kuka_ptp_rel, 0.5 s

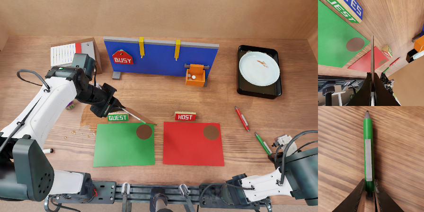R joints -74 95 41 -39 -30 -98, 134 -442 15, 46 18 -87, 36 -93 0, 13. L joints -5 85 64 -61 35 -59, 269 132 158, 6 -59 -81, 77 -48 41, 5. Camera -47 1 799, 45 0 -89, 1 -100 1

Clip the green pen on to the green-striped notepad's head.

R: PTP_REL {A1 6.11, A2 -9.67, A3 8.78, A4 -16.98, A5 3.39, A6 5.17}
R: GRIP(0.0)
L: GRIP(0.0)
